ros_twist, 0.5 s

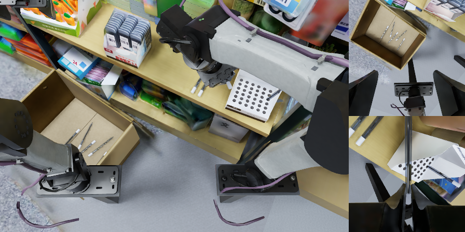R 230 -142 585, 42 -37 -83, 29 -81 51, 8. L 278 271 755, 46 -2 -89, -1 -100 2, 87. Camera -116 -5 1154, 39 -2 -92, -1 -100 1

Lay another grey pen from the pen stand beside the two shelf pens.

right_twist: {linear: {x: 0.027, y: 0.012, z: -0.034}, angular: {x: 0.53, y: -0.35, z: -0.64}}
right_gripper: {position: 0.000}
left_twist: {linear: {x: 0.000, y: 0.000, z: 0.000}, angular: {x: 0.00, y: 0.00, z: 0.00}}
left_gripper: {position: 0.087}
